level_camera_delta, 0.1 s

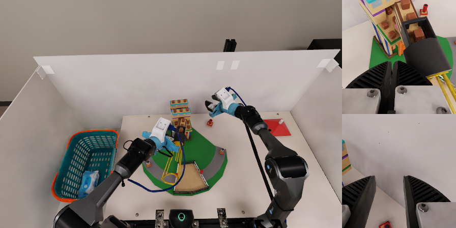R 200 683 639, -46 44 77, 77 -22 59, 36. L -21 691 418, 34 71 62, 88 -1 -47, 0. Camera 905, -1 78 63, 100 1 0

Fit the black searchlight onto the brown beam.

R514542504490506501499 L513499495501504501500
